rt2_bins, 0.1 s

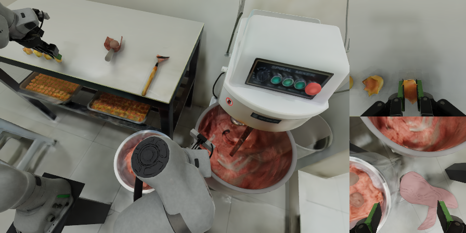R 189 -53 762, 22 -21 -95, -48 -87 8, 88. L 526 627 851, 38 -2 -92, -4 -100 1, 21. Camera 40 -43 1353, 51 12 -85, 24 -97 0

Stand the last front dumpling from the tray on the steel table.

0 128 128 128 128 128 128 0 128 128 128 128 128 128 192
